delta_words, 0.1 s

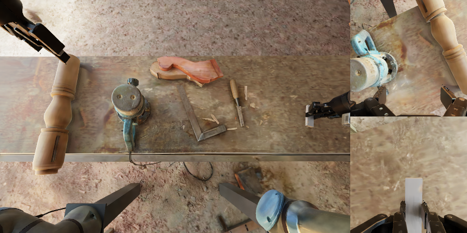R 608 612 186, 0 100 0, -96 0 29, 26. L -330 320 271, 0 100 -1, -91 0 42, 84. Camera 669, 0 96 28, 100 0 0

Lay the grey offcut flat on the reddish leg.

R left 21 up 12 away 10 cw 2 close 25 L right 0 close 1
